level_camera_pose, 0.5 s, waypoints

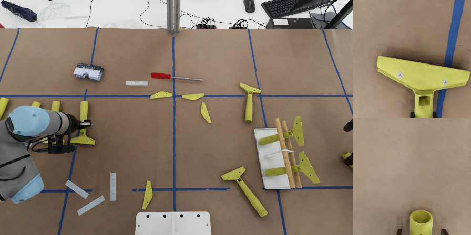R 708 756 124, 13 96 -25, 87 0 49, 53. L -373 756 256, -2 96 28, -100 0 -8, 23. Camera 779, 2 93 37, 100 -2 0
R677689281513596475587500549053 L407689314498596528400500492023

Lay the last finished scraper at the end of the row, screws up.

R677690281513596475587500549007 L407689314498596527400500493000
